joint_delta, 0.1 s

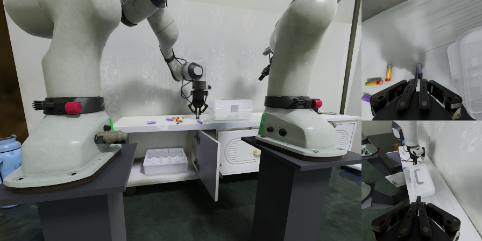R joints -122 29 83 -120 7 110 -112, 427 -552 588, 19 59 -79, 95 -31 0, 0. L joints -25 47 -22 -93 23 135 -38, 496 -166 342, 0 0 -100, -32 -95 0, 10. Camera -405 121 498, 96 -19 -19, -19 -98 0

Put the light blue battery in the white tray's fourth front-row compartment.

R500500500500500500500499 L503447489460505481509490
